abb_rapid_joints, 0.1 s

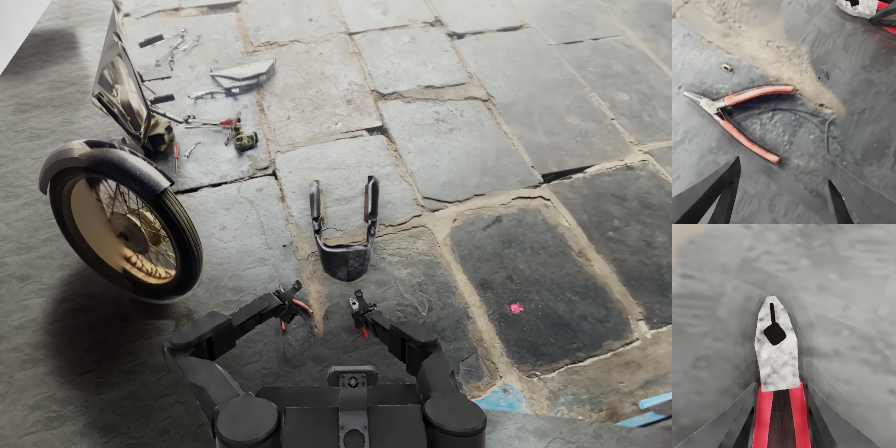R joints -40 5 90 -26 -72 -6 13, 510 -86 25, 49 20 -85, 39 -92 1, 34. L joints 49 -36 -87 72 62 -3 -36, 476 178 170, 30 -30 -91, -70 -71 0, 59. Camera -82 49 1559, 55 -3 -83, -2 -100 2
T_ROB_R: MoveAbsJ [-40.2,4.9,89.7,-25.9,-72.5,-6.1,12.9], vmax, fine, tool0;
T_ROB_R: g_MoveTo 34.2;
T_ROB_L: MoveAbsJ [49.3,-36.0,-86.9,71.6,61.9,-2.7,-35.6], vmax, fine, tool0;
T_ROB_L: g_MoveTo 59.2;

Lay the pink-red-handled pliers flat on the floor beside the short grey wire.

T_ROB_R: MoveAbsJ [-40.4,4.8,89.5,-25.9,-72.5,-6.1,12.9], vmax, fine, tool0;
T_ROB_R: g_MoveTo 0.0;
T_ROB_L: g_MoveTo 59.9;
